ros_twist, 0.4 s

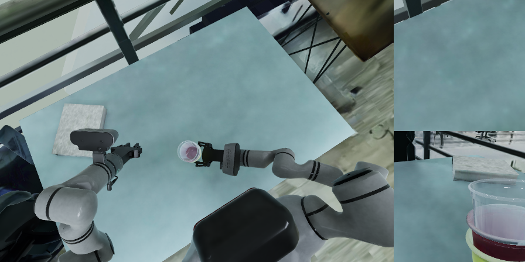R 288 -54 62, 57 63 -52, 79 -60 13, 56. L 394 123 197, 39 -32 -86, -58 -82 4, 24. Camera 167 14 855, 24 -14 -96, -52 -86 0

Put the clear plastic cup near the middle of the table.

right_twist: {linear: {x: -0.006, y: 0.001, z: -0.005}, angular: {x: 0.26, y: -0.05, z: -0.24}}
right_gripper: {position: 0.053}
left_twist: {linear: {x: -0.053, y: -0.095, z: 0.005}, angular: {x: 0.08, y: 0.17, z: -0.17}}
left_gripper: {position: 0.024}
